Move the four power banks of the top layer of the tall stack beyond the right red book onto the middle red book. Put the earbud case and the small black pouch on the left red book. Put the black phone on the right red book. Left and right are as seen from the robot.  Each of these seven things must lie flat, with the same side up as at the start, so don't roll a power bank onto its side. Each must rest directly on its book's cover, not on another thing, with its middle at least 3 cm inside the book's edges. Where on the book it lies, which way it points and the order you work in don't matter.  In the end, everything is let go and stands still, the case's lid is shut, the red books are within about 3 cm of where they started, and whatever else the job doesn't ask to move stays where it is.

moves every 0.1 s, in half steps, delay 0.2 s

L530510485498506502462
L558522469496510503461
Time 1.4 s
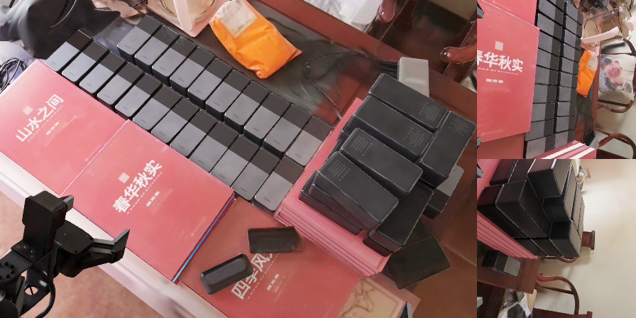C568 R580690272512528595599500488107e555672135 L446694306540560570587499451107e414680192

L595534451495520505470
L614542441495528507490
L625550437491542508500
L625554439489550508500
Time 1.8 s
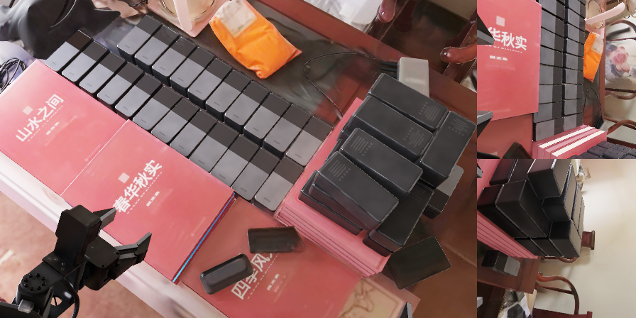C568 R580690272512528595599500488107e555672135 L462700298546563563580501440068e411679192

L620558446492556510500
L619564448492562510500
L582568469495544505500
L549568491498522502500
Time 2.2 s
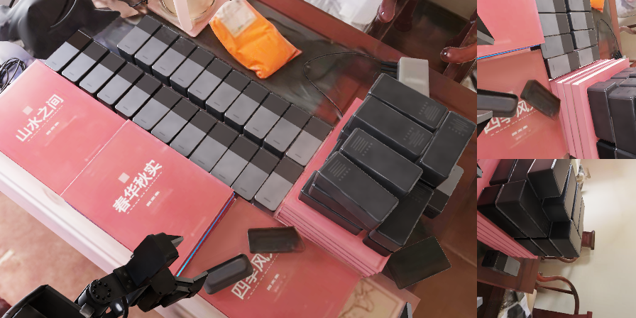C568 R580690272512528595599500488107e555672135 L488712286562570536550500414068e405677201

L521544494496508503500
L508514497
hold
hold
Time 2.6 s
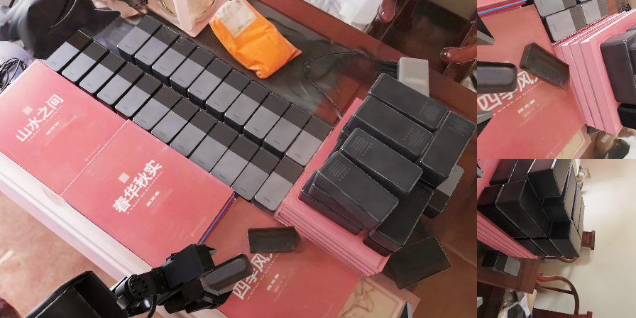C568 R580690272512528595599500488107e555672135 L494720285564571529542500409068e403677209

hold
L511530506500498500500
L522558510500494500500
L517562503
L508554499
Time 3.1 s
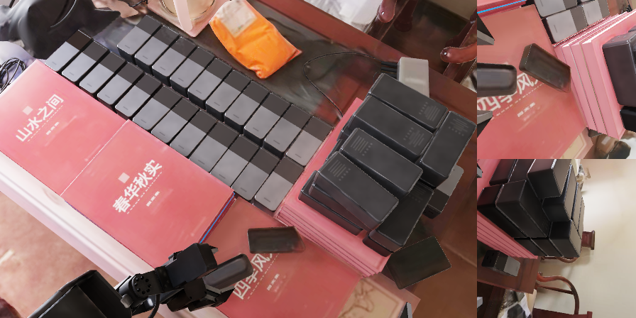C568 R580690272512528595599500488107e555672135 L496726287563571531544500410068e405678209

L500532500500500500460
L500512498500500500460
L500502500500500500460
L500502498500500500460
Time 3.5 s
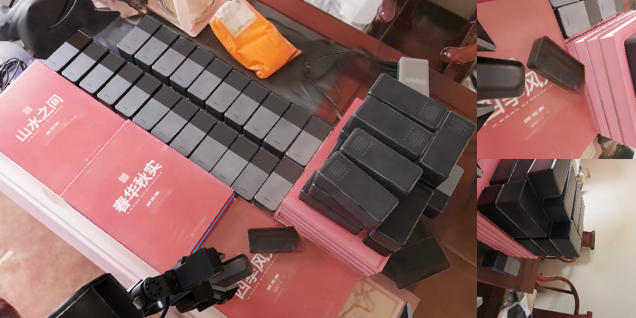C568 R580690272512528595599500488107e555672135 L497733287564571531544500410046e407679209

L500502498500500500460
L500502498500500500460
L484474503
L468446506
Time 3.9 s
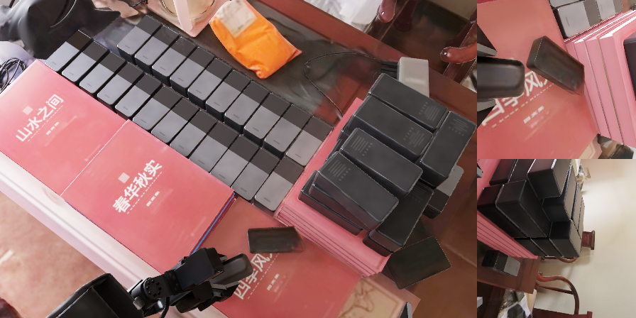C568 R580690272512528595599500488107e555672135 L497733287564571531544500410046e406679209

L438432537502494500490
L413436562502488500490
L397458583502484502490
L396478590502482500490
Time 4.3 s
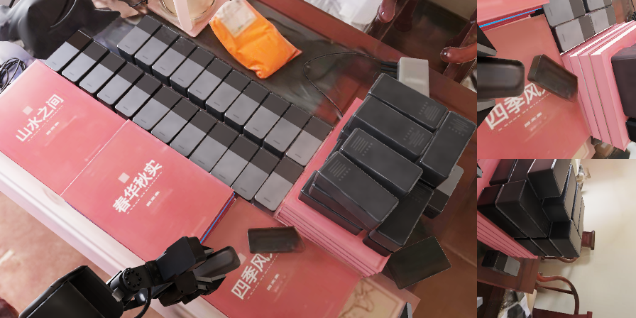C568 R580690272512528595599500488107e555672135 L485722292562571533547499412046e402676209

L392492590502480500490
L392496588502480500490
L389500587500478502490
L387500585500476502490
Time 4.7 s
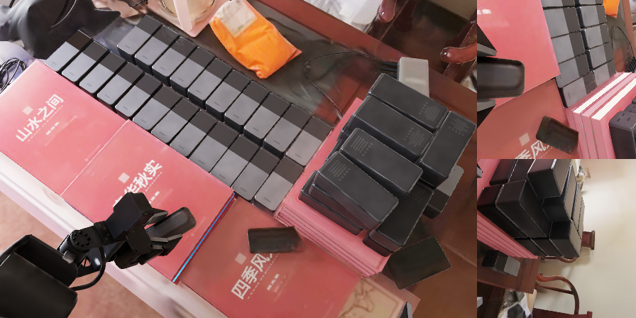C568 R580690272512528595599500488107e555672135 L464720310558571540558499418046e399673212

L389498583502476500490
L388500581502476500490
L386500579502474500490
L386500579502474500490
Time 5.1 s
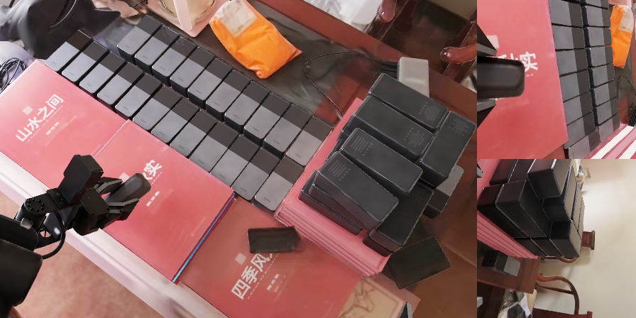C568 R580690272512528595599500488107e555672135 L441721326550571549571500429046e398672218

L388500579502474500490
L386500579502472500490
L386502579502472500490
L386502579502472500490
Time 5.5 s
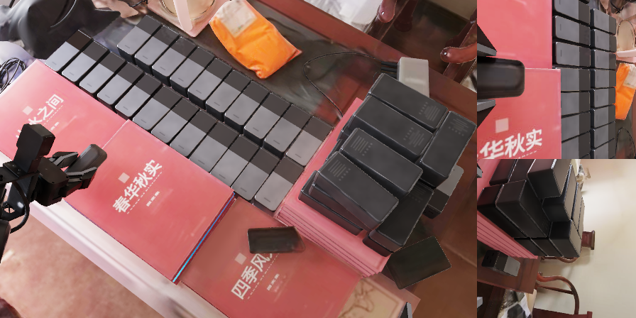C568 R580690272512528595599500488107e555672135 L417722342539571558583500444046e399671227

L392510578500472500490
L396516577500472500490
L432528555502480498490
L465538533502488498490
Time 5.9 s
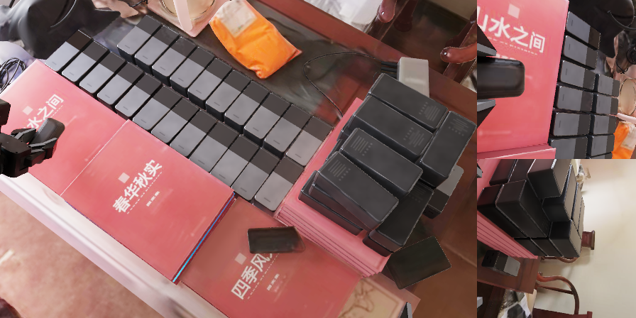C568 R580690272512528595599500488107e555672135 L394726357526571565593500462046e402668240

L490542512
L501532504
L503516504500500500516
L502506502500500500516
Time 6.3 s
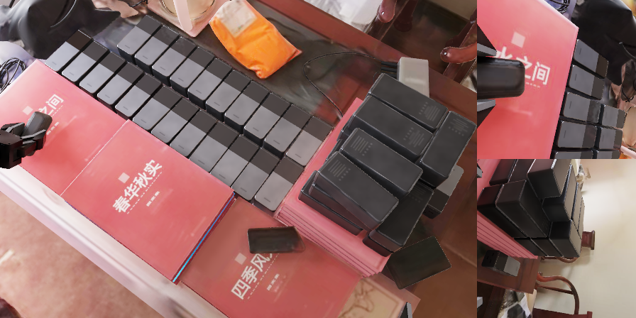C568 R580690272512528595599500488107e555672135 L389733361524571567594500467046e405666249

L500496502502500500513
L500496498
L500490498
L497488496
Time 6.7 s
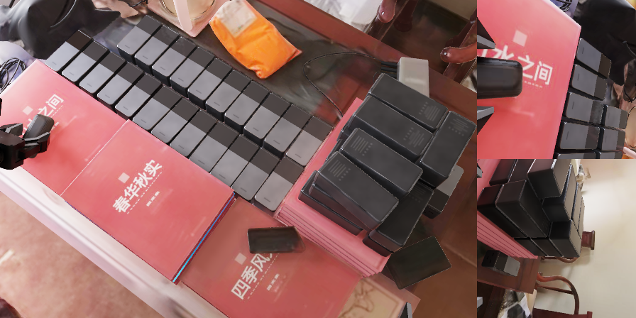C568 R580690272512528595599500488107e555672135 L390733361524571567594500467061e406666249

L494472491
L493458483
L494470491
L497490496
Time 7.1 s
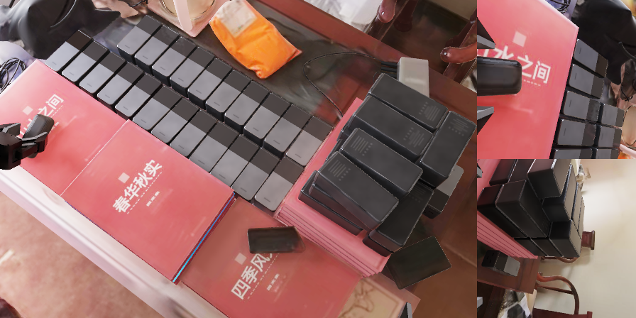C568 R580690272512528595599500488107e555672135 L389728359524571567594499467061e404666246

hold
hold
hold
hold
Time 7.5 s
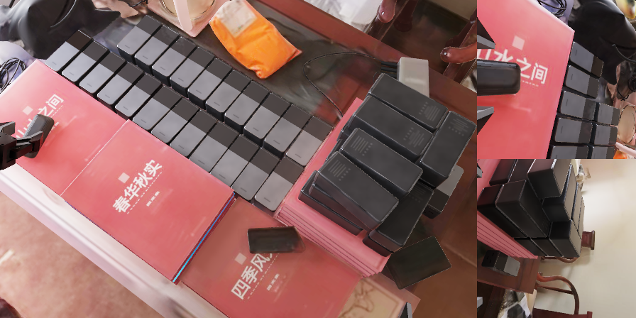C568 R580690272512528595599500488107e555672135 L389727359524570567594500467061e402666243

L527496489498512500508
L555490480496526503508
L587486466497540505506
L608486456496548503500
L617492451498552502500
L617492451501552504500
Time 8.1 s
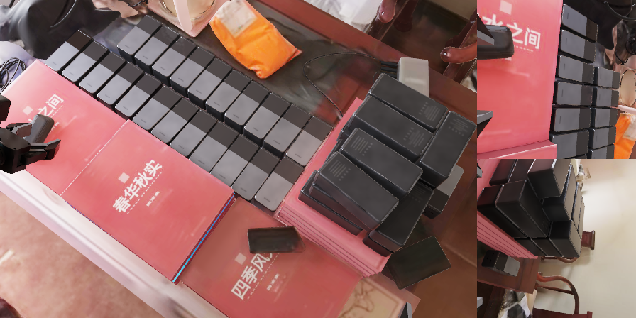C568 R580690272512528595599500488107e555672135 L406724352539572557583499444069e400666240

L617498449499548504500
L619498448498546502500
L619500448500544500500
L619500448502542500500
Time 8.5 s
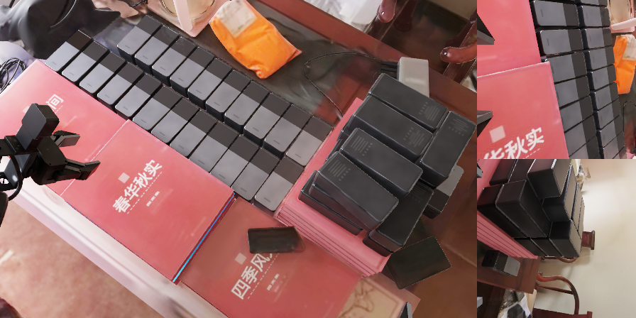C568 R580690272512528595599500488107e555672135 L431722342556573540558500418069e398666237

L618500447500538500500
L620498446500534500500
L621496448502530498500
L620494446500528498500
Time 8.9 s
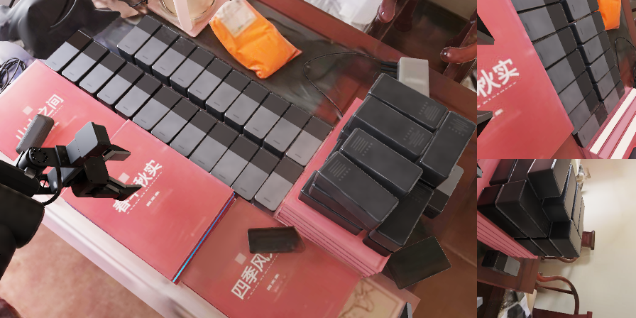C568 R580690272512528595599500488107e555672135 L455722331565573523533501406069e400668237

L618494445500524498500
L620490444502522498500
L620490442500520498500
L618486445500518498500
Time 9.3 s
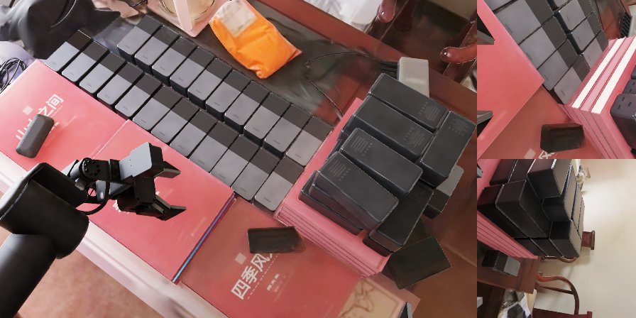C568 R580690272512528595599500488107e555672135 L479721320569572512517500401069e405672238

L618486445502516498500
L618486443502514498500
L612488444500510498500
L605488449500508498500
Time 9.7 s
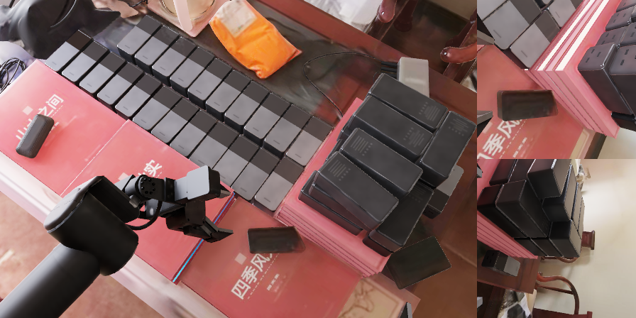C568 R580690272512528595599500488107e555672135 L503719309570571504506500400069e413676240

L570508469500506500500
L536528487
L510524498
L504508497
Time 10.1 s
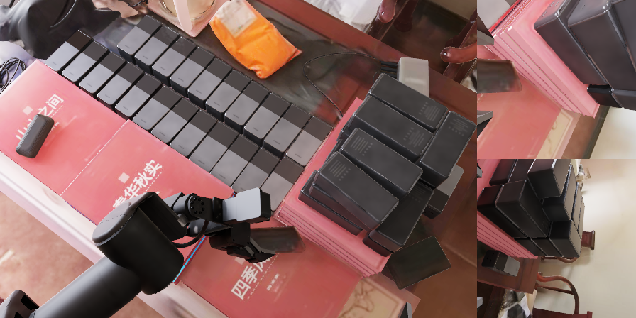C568 R580690272512528595599500488107e555672135 L517720302571571502503500400069e421679241

hold
hold
L505530503
L509560506
L506564501
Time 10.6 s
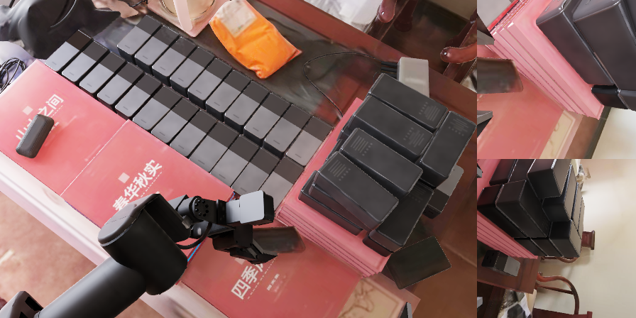C568 R580690272512528595599500488107e555672135 L518722303571571502502501400069e422680240

L502554498
L500530498500502500460
L497514496500502500460
L498502498500500500460
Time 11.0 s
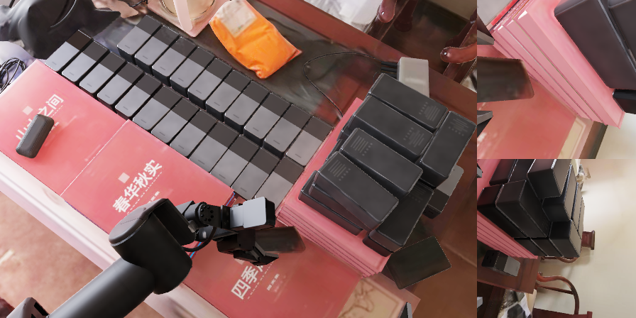C568 R580690272512528595599500488107e555672135 L519733303571571501502500400057e424681240

L498504498498500500460
L498504500498500500460
L498504500500500500460
hold
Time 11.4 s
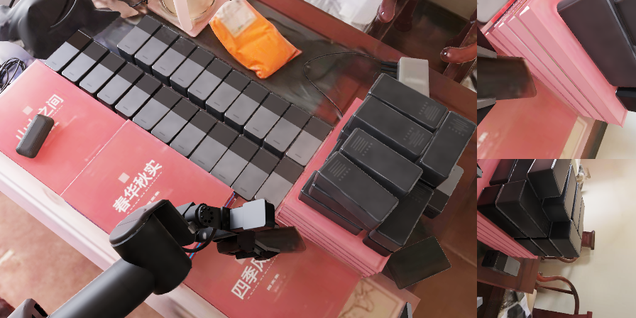C568 R580690272512528595599500488107e555672135 L519733303571570501501500400042e424682239

L496502499
L496502499
L498504498
L498504500
L498502500
L496504501
L496504501
L498502500
L485498484
L472492468
L446468491498496502490
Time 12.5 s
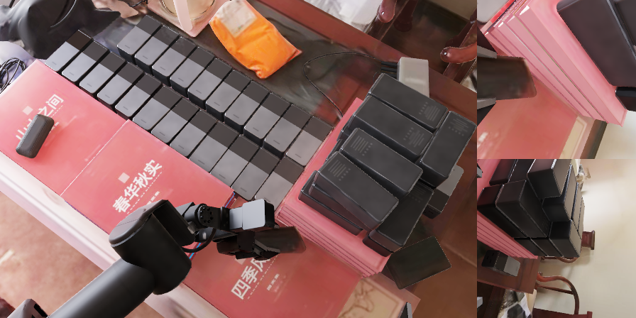C568 R580690272512528595599500488107e555672135 L519733302571570501501500400042e422681239

L427444523498492500490
L409440557502488500490
L400448566502488500490
L393458572502486500490
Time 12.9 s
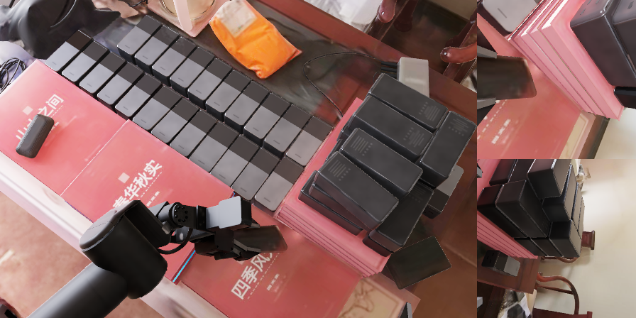C568 R580690272512528595599500488107e555672135 L505724304571571504506499400042e414678237

L392466576502486500490
L389480574500484502490
L387482575500482502490
L387486575500478500490
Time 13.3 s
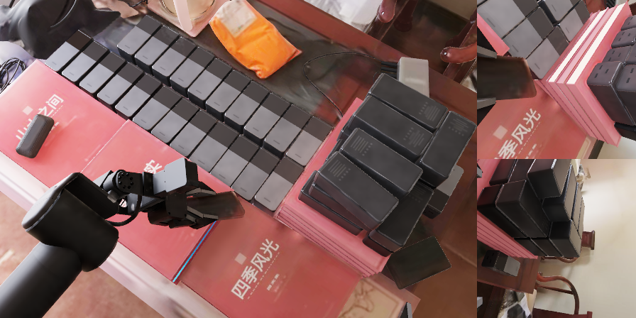C568 R580690272512528595599500488107e555672135 L483717319570571511516500401042e406673238

L386492577500476500490
L385498573500474500490
L385498573500472500490
L385504571500468500490
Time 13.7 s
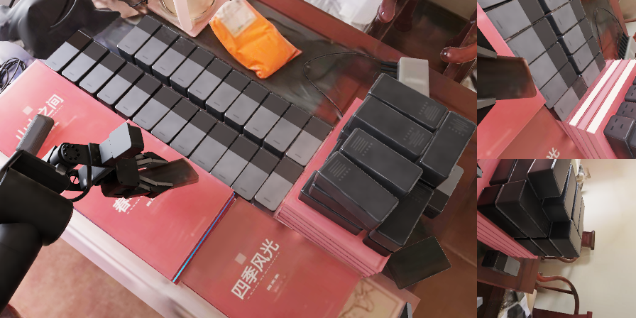C568 R580690272512528595599500488107e555672135 L460716334567571522532500405042e402669240

L385506571502466500490
L384512567502462500490
L386514567500456500490
L389526562500450498490
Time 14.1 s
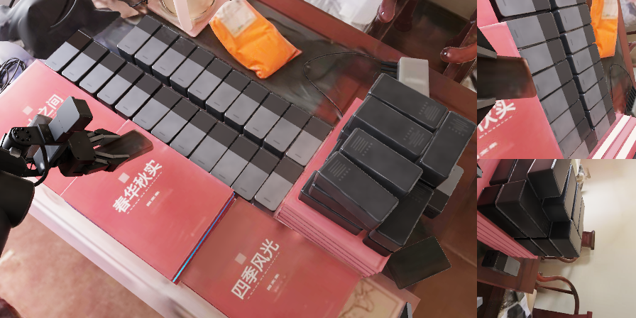C568 R580690272512528595599500488107e555672135 L436718348559571538554500416042e402667243

L391532560500446498490
L429548537500460498490
L467552520502474498490
L489548506500488498490
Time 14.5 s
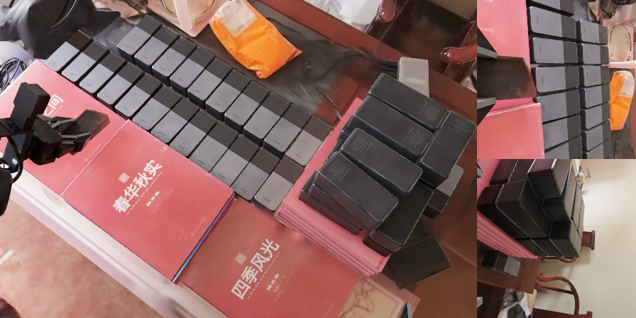C568 R580690272512528595599500488107e555672135 L415726360543571556579501439042e406668246

L496534503
L498514502500500500518
L502506500500500500518
L505474507500500500515
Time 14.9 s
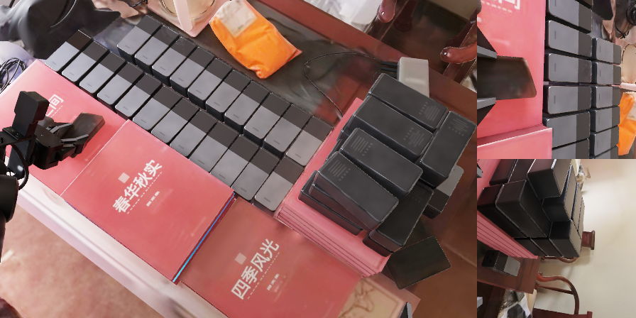C568 R580690272512528595599500488107e555672135 L414734360540571558583500444044e409669248

L509450515
L504458513
L501482506
hold
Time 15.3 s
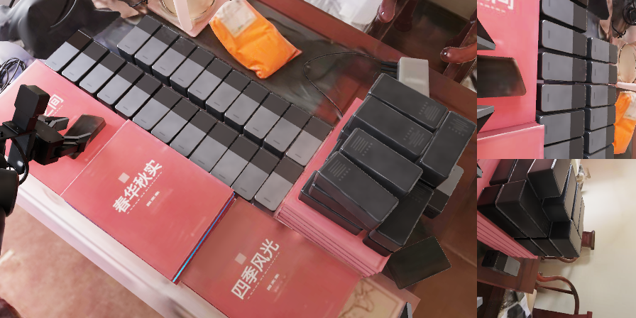C568 R580690272512528595599500488107e555672135 L415727362540571558583500444059e409668248

hold
hold
L525488492498514502515
L552478485495526507515
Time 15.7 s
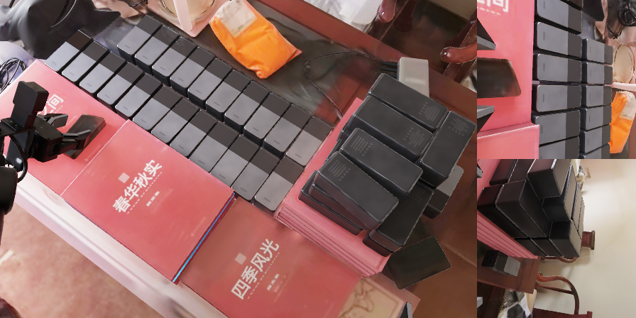C568 R580690272512528595599500488107e555672135 L415727362540571558583500444059e408668248

L581466477496542513510
L602456470497552515500
L608452469497554519500
L612452466499554518500
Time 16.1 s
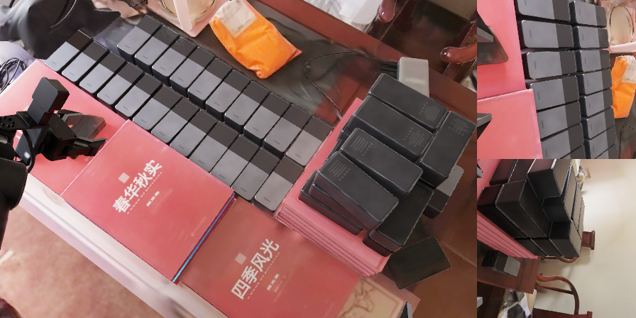C568 R580690272512528595599500488107e555672135 L430721356549576543563502423074e406666249

L614452466503554518500
L611452464505552517500
L611450464507548517500
L611450464509546517500
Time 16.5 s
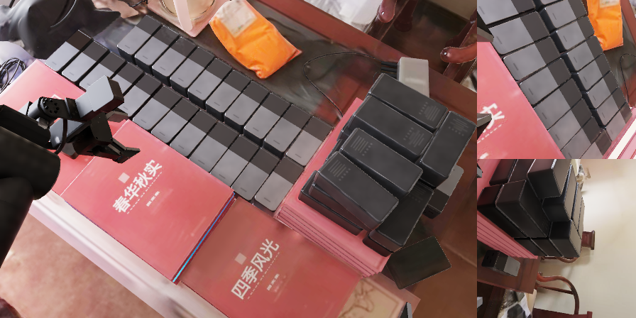C568 R580690272512528595599500488107e555672135 L453712348552582523529508405074e406662253

L611450460511544514500
L613450460510542512500
L612450458510538510500
L613450460512536510500
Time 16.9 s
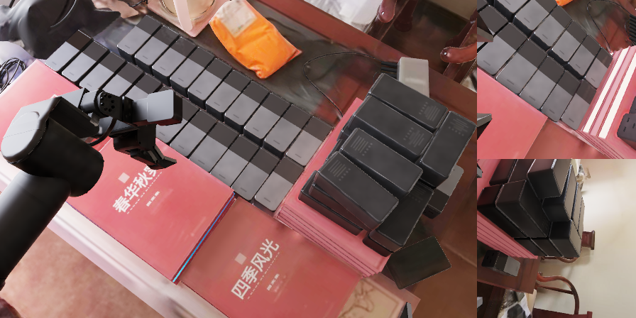C568 R580690272512528595599500488107e555672135 L476702340548587512496516401074e410660259

L612450458514534510500
L612450456514532510500
L612450456512530508500
L612450456512530508500
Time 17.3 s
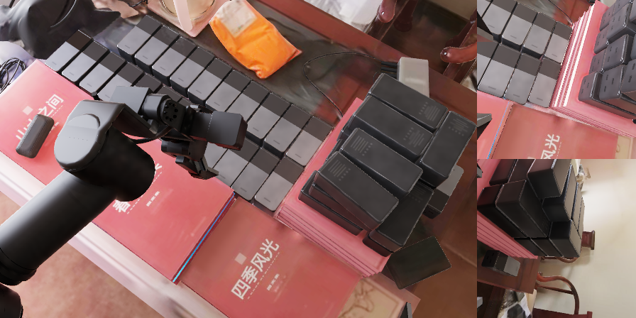C568 R580690272512528595599500488107e555672135 L498692331544590508471523407074e419658266

L612450456513526506500
L612450456513524506500
L612452454513524506500
L610452454513522506500e576458537
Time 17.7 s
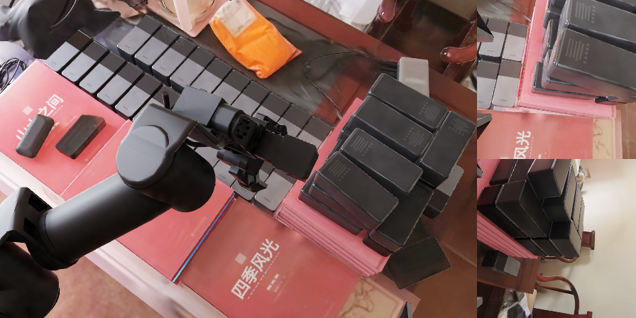C568 R580690272512528595599500488107e555672135 L521682322541591508453528416074e432655273

L608456455512518508500e579450535
L608454456514516508500
L602462458511516506500
L592470459509514506500
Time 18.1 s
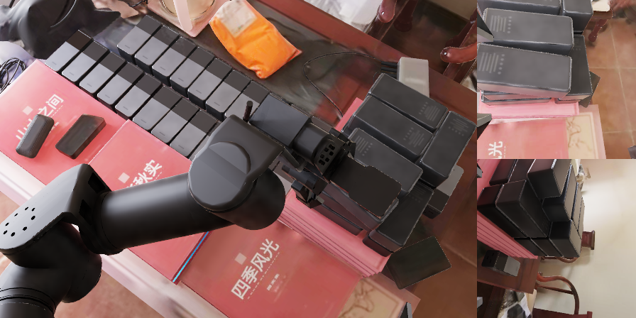C568 R580690272512528595599500488107e555672135 L544673312538592510441533426074e448648279

L557500476507506505500e542464509
L526526487e511478506
L502524500
L498508500
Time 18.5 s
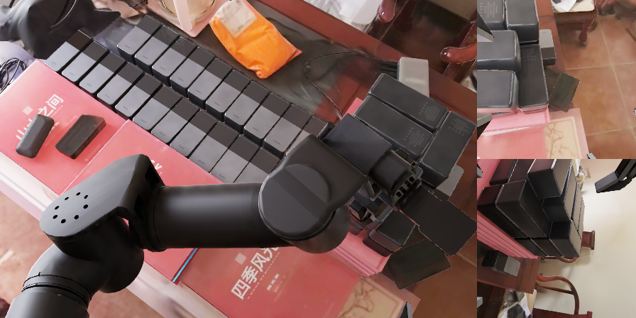C568 R580690272512528595599500488107e555672135 L557671306537592512436534431074e459643280

hold
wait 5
L504518499
L508536499
L509548496
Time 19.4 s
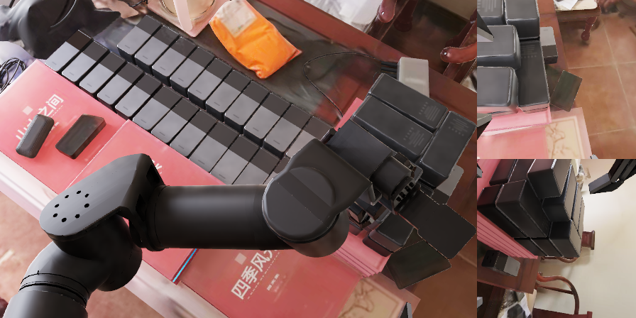C568 R580690272512528595599500488107e555672135 L557673306536592513436534431074e459643280

L511548494500498500500
L507546495
L503546495e497508496
L495528495e492500501
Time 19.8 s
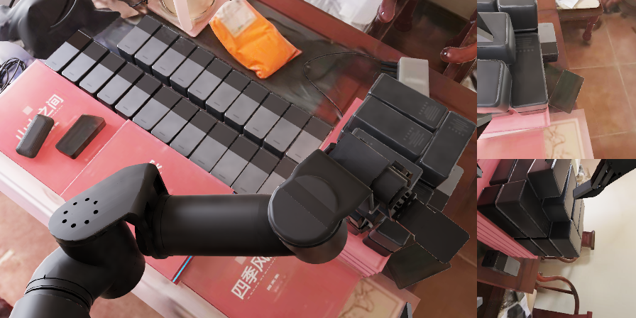C568 R580690272512528595599500488107e555672135 L559683306536592513437535431074e460646279

L486512492
L486510488
L487508486
L492504487
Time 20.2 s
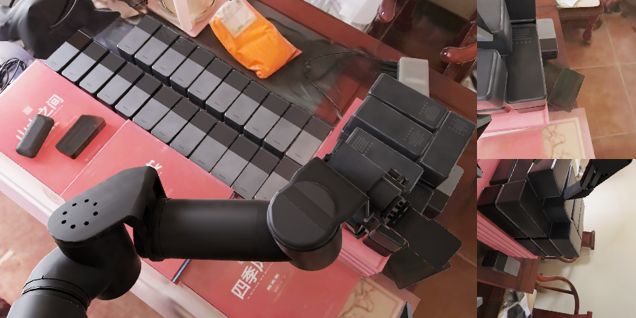C568 R580690272512528595599500488107e555672135 L558686305536592513437534431075e458647279

L492506489
L495506493
L497504496
L499504496
